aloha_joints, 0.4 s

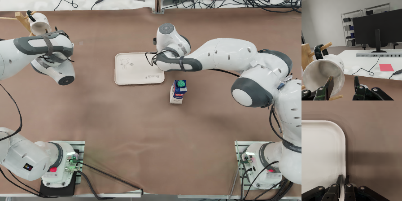R joints 41 52 2 -79 -4 132 43, 538 -35 18, 0 0 -100, 4 -100 0, 7. L joints -29 2 21 -146 137 126 -151, 613 550 268, 89 43 -15, 41 -90 -12, 40. Camera -38 29 1052, 32 1 -95, 0 -100 -1
[-0.515, 0.027, 0.374, -2.540, 2.383, 2.197, -2.642, 0.47, 0.713, 0.901, 0.033, -1.382, -0.069, 2.298, 0.750, 0.08]

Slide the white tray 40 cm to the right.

[-0.515, 0.027, 0.374, -2.540, 2.383, 2.197, -2.642, 0.47, 0.696, 0.820, 0.032, -1.463, -0.065, 2.299, 0.731, 0.01]
